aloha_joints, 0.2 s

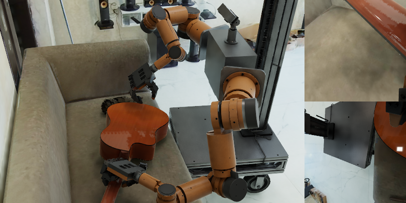R joints 8 97 145 91 50 -82 -54, 348 -65 191, -49 3 -87, -71 57 42, 75, tips -94 -68 154, -119 -143 152, -96 -163 149, -37 -90 42, -19 -109 34. L joints -76 -74 -139 88 -111 -68 -66, 545 474 69, 23 15 -96, 96 -21 19, 37, tips -99 83 139, -121 143 143, -82 144 143, -38 90 38, -18 109 35. Camera 501 1559 1279, -9 -82 -56, -99 11 0
[-1.326, -1.286, -2.428, 1.537, -1.941, -1.189, -1.156, 0.24, -0.099, 0.083, 0.139, -0.121, 0.143, 0.143, -0.082, 0.144, 0.143, -0.038, 0.090, 0.038, -0.018, 0.109, 0.035, 0.134, 1.695, 2.523, 1.580, 0.870, -1.437, -0.936, 0.50, -0.094, -0.068, 0.154, -0.119, -0.143, 0.152, -0.096, -0.163, 0.149, -0.037, -0.090, 0.042, -0.019, -0.109, 0.034]

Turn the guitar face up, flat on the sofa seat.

[-1.300, -1.297, -2.435, 1.532, -1.933, -1.180, -1.176, 0.14, -0.099, 0.083, 0.140, -0.121, 0.143, 0.143, -0.082, 0.144, 0.144, -0.038, 0.090, 0.038, -0.019, 0.109, 0.034, 0.102, 1.714, 2.505, 1.549, 0.854, -1.428, -0.925, 0.50, -0.094, -0.068, 0.154, -0.119, -0.143, 0.152, -0.096, -0.163, 0.149, -0.037, -0.090, 0.043, -0.019, -0.109, 0.035]
